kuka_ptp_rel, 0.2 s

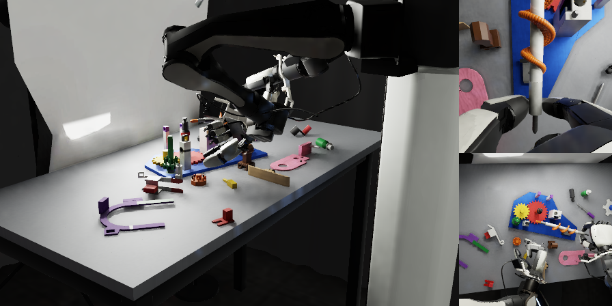R joints -27 -57 40 87 57 -125, 424 -127 113, 11 31 -94, 98 -20 5, 13, tips -14 -90 78, -13 -51 83, -23 -74 14, -41 -74 7, -58 -73 -5. L joints 51 -78 37 121 68 12, 362 138 68, 47 49 -73, 72 -69 0, 43, tips 11 -106 79, 12 -39 79, 18 -72 14, 35 -73 4, 53 -71 -3. Camera -527 1046 492, 64 -71 -31, -74 -67 0

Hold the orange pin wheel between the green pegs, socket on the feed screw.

R: PTP_REL {A1 -1.71, A2 -2.85, A3 1.35, A4 -1.90, A5 1.82, A6 -1.93}
R: GRIP(0.0)
L: PTP_REL {A1 3.07, A2 -2.06, A3 2.72, A4 4.56, A5 1.03, A6 0.75}
L: GRIP(49.3)
